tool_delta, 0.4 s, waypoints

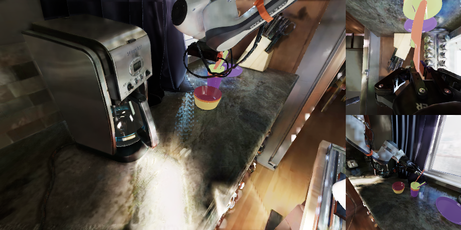R 231 188 795, 63 38 68, -74 1 68, 18. Camera 428, 1 61 79, 100 -1 0

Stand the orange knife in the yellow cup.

R535501513499503500482
